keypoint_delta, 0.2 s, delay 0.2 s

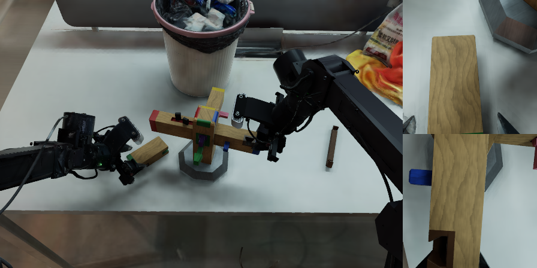R 139 575 394, -35 93 9, 25 0 97, 32. L -157 676 411, 55 72 43, 63 -2 -77, 64. Camera 716, 2 81 58, 100 -2 0

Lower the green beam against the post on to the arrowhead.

R500500500504500513497500487 L506510506502501500495498506
